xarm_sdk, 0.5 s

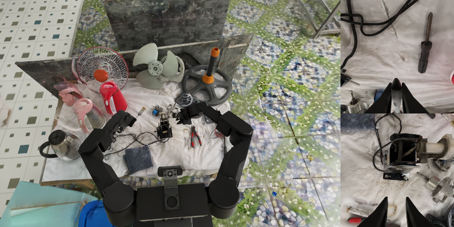R 511 -69 188, 5 56 -82, 98 12 14, 24. L 571 245 93, 20 -16 -97, 62 78 0, 13. Camera -92 1 1385, 49 -2 -87, -6 -100 -1
right.set_servo_cartesian([510.5, -69.3, 187.7, 170.4, -33.2, 102.4])
right.set_gripper_position(202)
left.set_servo_cartesian([571.4, 244.7, 92.6, 179.8, 14.8, 141.5])
left.set_gripper_position(113)

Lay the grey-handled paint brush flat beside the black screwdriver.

right.set_servo_cartesian([518.0, -37.4, 167.2, 179.9, -30.7, 94.5])
right.set_gripper_position(199)
left.set_servo_cartesian([566.6, 251.4, 20.1, 180.0, 12.8, 142.6])
left.set_gripper_position(0)
